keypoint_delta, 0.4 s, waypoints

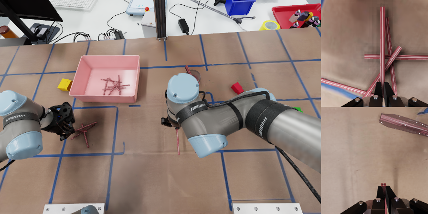R 37 620 188, 0 100 0, 100 0 2, 6. L -462 676 188, 0 100 0, 44 0 -90, 6. Camera 704, -5 91 41, 100 5 0

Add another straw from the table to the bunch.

R581497495504500498495500498 L500463500498501505502501497
